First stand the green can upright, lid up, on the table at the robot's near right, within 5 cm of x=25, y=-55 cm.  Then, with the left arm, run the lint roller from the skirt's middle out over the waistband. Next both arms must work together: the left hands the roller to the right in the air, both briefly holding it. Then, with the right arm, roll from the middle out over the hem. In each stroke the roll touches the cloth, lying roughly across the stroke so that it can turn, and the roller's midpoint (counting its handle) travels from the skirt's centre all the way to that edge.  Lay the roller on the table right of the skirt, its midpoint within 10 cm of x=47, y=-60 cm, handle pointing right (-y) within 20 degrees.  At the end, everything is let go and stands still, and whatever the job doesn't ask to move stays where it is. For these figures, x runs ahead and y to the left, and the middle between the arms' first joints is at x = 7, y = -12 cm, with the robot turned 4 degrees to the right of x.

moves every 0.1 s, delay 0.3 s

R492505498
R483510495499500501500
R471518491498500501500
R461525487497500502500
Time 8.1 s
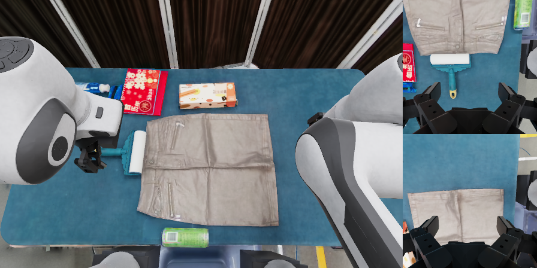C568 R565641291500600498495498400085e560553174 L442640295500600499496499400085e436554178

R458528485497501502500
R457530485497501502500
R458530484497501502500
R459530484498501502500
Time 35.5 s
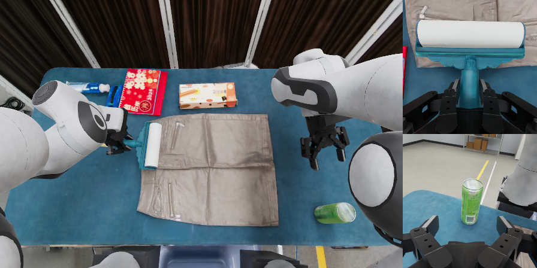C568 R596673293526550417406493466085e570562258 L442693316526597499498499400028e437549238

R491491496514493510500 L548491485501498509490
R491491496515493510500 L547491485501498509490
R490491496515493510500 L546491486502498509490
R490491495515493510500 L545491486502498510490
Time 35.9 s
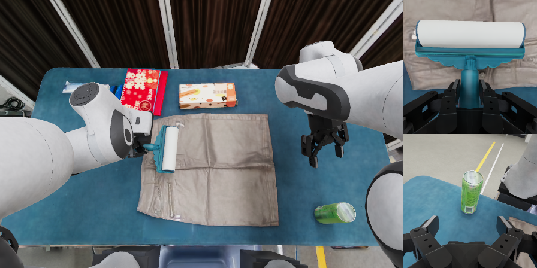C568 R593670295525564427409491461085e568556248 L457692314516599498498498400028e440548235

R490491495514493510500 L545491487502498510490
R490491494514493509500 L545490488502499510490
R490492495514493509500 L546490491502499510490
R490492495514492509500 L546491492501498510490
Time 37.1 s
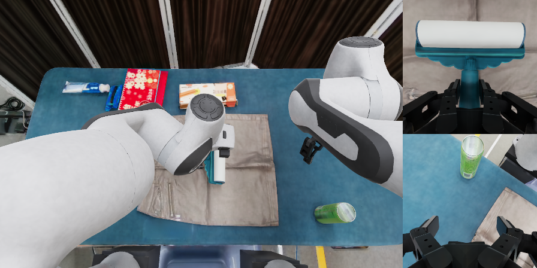C568 R583663299512594467417491445085e561546216 L500690305491600499497499400028e452550236

R493495494510493506500 L525507502501498506490
R492496496511493506500 L521506503502498505490
R491496497511493507500 L519505503502498504490
R491496496510493506500 L517504502502498504490
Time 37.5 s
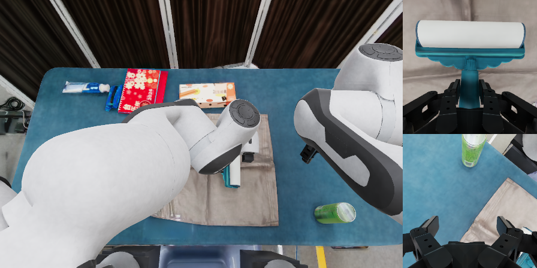C568 R581660300507598479420493441085e560545206 L513692304487599499497498400028e458553241

R493497495507494504500 L512501501502498504490
R491497496509494505500 L505499502502498504490
R489496497510493505500 L500497503502499504490
R489496497511493506500 L497496503502499504490
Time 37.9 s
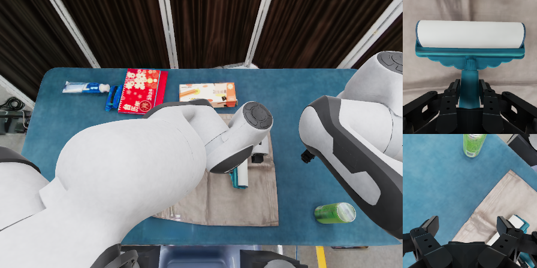C568 R580659300502600490422495438085e559546199 L519695303486599498498498400028e462555244

R490496496510493505500 L496495503502499504490
R489496496510493505500 L496495503503499504490
R489496497510493505500 L497496502502499503490
R488496497511493506500 L498497501
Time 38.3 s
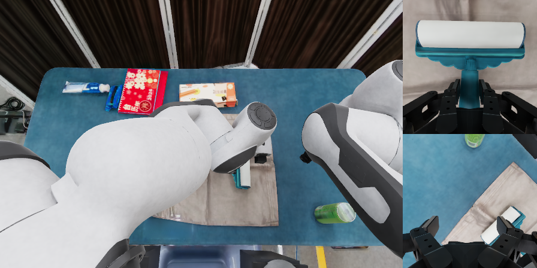C568 R578657301497600499423497436085e559547194 L520695304486599498498498400028e463556245

R491498496508493504500 L498498500
R493499495505494502500 L498498501
R495501495502495501500 L498498501
R495502497501496501500 L498498500
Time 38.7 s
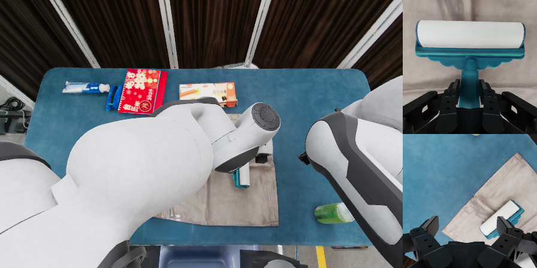C568 R576656302492599509425500434085e559548188 L519695304483599499498499400028e463556245

R496502497501496501500
R496503498500496501500
R497502498500496500500
R498501498
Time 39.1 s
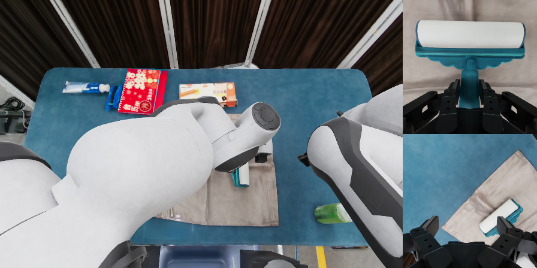C568 R575655301491599511426501432085e559549186 L519695304483599499499499400028e463556245

hold
hold
hold
hold
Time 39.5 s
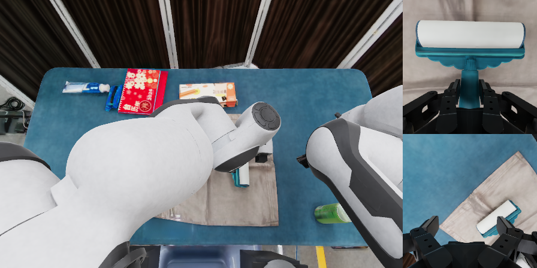C568 R574656301491599510428500430085e559549186 L519694304483599500499499400028e463556245

L499501499
L499501499
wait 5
L495506500
L490513501
L484518501
L481522503
L474519504501501500490
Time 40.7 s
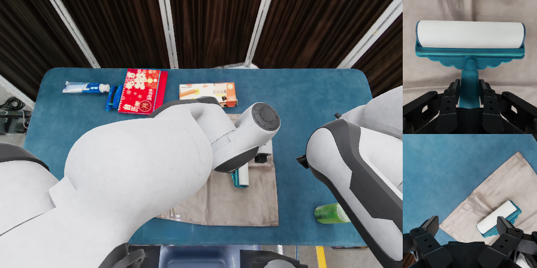C568 R574656301490599511429501430085e559549185 L518695304482598499499499400028e463555245

L468516504501501502490
L459512504501500504490
L453509504501500505490
L453506503501500505490
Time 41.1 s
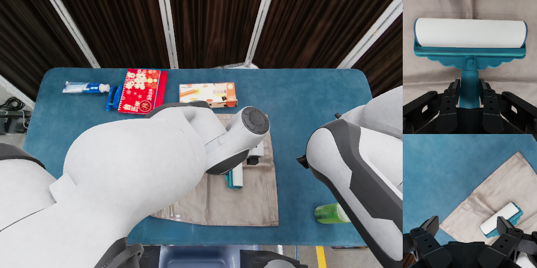C568 R574656301490599511429501430085e559549185 L510699304480598500499500400028e461555245

L451505502500500505490
L451504501500501505490
L449503501500501505490
L461503500500501504490
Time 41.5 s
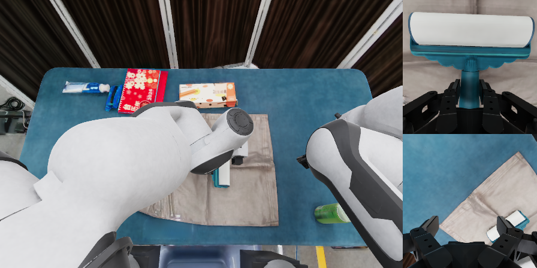C568 R574656301491599510429501430085e559549185 L498700305475597500500500400028e459554244

L461502500500501504490
L459502500500501504490
L454502501500501505490
L462502500500501504490
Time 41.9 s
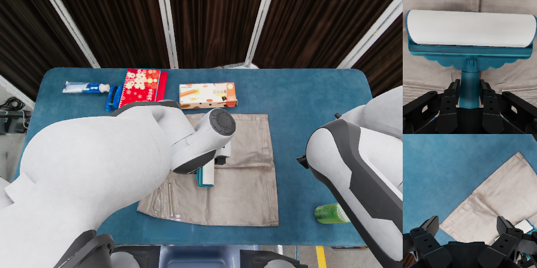C568 R574656300491599510429501430085e559549185 L483700305469595500500500400028e455552243

L460502500500501504490
L458502500500501505490
L453502501500501506490
L462502501500500504490
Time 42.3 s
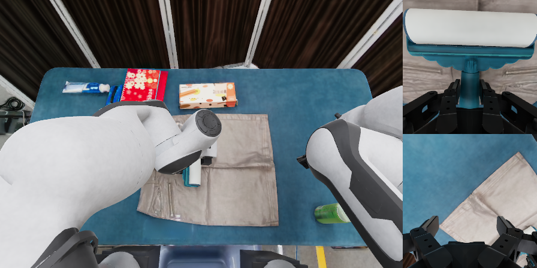C568 R574656300491599510429501430085e559549185 L473700305465594500500500400028e452552242

L461502500500500505490
L459502500500500505490
L453502501500500506490
L462502500500500505490
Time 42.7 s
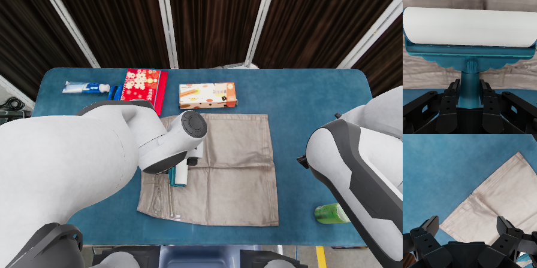C568 R574656300491599510429501430085e559549185 L460700305460592501499500400028e449551241

L459502500500499505490
L458502500500499506490
L452502500500499507490
L461502500500499505490
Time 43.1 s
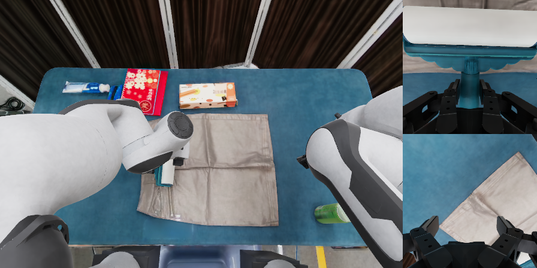C568 R574656300491599510428501430085e559549185 L448700305456590501498500400028e447550241

L460497499500499505490
L459493499501499505490
L456489500501499506490
L466480500501492504490
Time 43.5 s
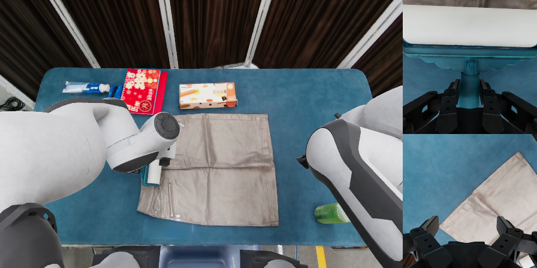C568 R574656300491599510428501430085e559549185 L437700306452588500498499400028e444550241

L479472500501485502490
R495500500 L493469501501479501490
R491500500 L502469502500476500490
R481499499 L510473503500474500490
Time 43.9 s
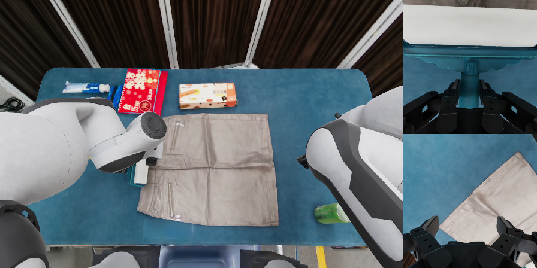C568 R574656300491599510428501430085e559549185 L427696305448585498504500400028e441549238

R472499498 L516478504499473500490
R462498498 L521484504499473501490
R454497497 L524488504500472501490
R449496496 L527492504500471502490
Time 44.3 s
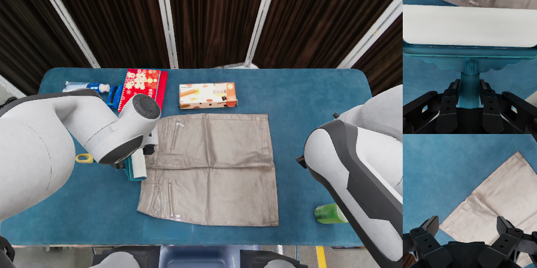C568 R572656300492599510428501430085e559549185 L427688304451586485528500404028e440548234

R448495494 L527496504499471502490
R448494493502500503500 L528499505498470502490
R449494493502500503500 L528502506498470502490
R450494493502501503500 L528503507498470502490
